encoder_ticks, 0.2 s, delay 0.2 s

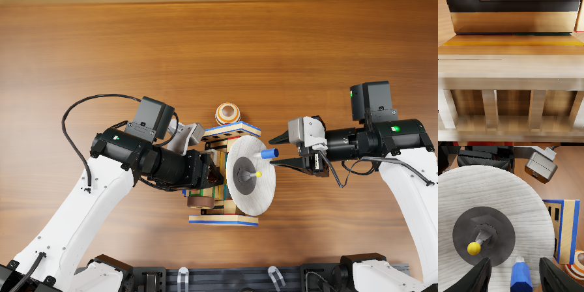R joints 4 77 59 -57 -63 -77, 236 -81 232, 4 90 -44, 100 -3 4, 38. L joints -20 78 57 -56 40 -19, 199 53 164, -9 -66 -74, -9 -74 67, 63. Camera 33 30 903, 31 0 -95, -2 -100 0
2088,2921,2724,1395,1335,1175,38,1815,2940,2697,1408,2500,1827,63

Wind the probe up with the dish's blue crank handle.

2088,2920,2724,1397,1359,1173,39,1814,2940,2706,1407,2556,1830,53
